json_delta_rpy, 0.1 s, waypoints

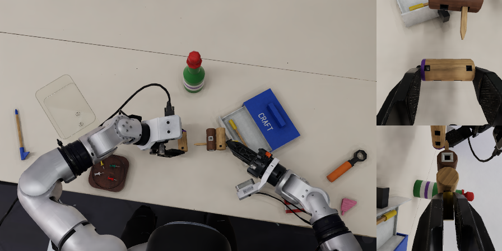R 281 -65 104, 47 87 -14, -2 17 99, 10. L 280 53 77, 12 -70 -70, -98 -21 5, 50. Camera 88 7 970, 25 3 -97, 14 -99 0

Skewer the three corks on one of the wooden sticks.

{"right": {"position": {"x": 0.0, "y": -0.1, "z": -0.6}, "rotation": {"roll": 0.2, "pitch": -0.2, "yaw": -0.3}, "grip": 0.00}, "left": {"position": {"x": 2.2, "y": -0.6, "z": 10.2}, "rotation": {"roll": -3.9, "pitch": -3.2, "yaw": -3.0}, "grip": 0.11}}
